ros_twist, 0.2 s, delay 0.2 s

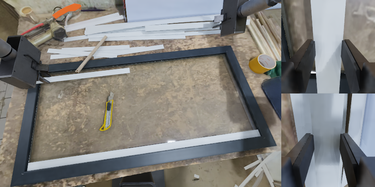R 800 -398 61, 56 5 -83, 83 7 56, 23. L 501 373 57, -1 0 -100, -99 -12 1, 23. Camera 267 -10 525, 33 -1 -94, -1 -100 1

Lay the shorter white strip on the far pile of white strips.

right_twist: {linear: {x: 0.057, y: 0.005, z: -0.062}, angular: {x: 0.00, y: 0.00, z: 0.00}}
right_gripper: {position: 0.013}
left_twist: {linear: {x: 0.017, y: -0.024, z: 0.086}, angular: {x: 0.00, y: -0.05, z: -0.01}}
left_gripper: {position: 0.012}
